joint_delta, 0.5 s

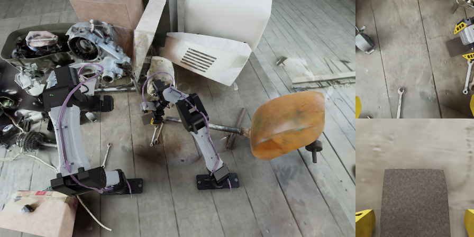R joints 29 139 107 -48 -40 -75, 380 100 13, -20 62 -76, 95 30 -1, 79. L joints 12 77 98 -83 7 12, 277 270 311, 47 -2 -88, -3 -100 1, 94. Camera -146 -48 932, 48 -1 -88, -5 -100 -2

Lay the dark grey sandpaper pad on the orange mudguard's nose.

R505498493502511509499
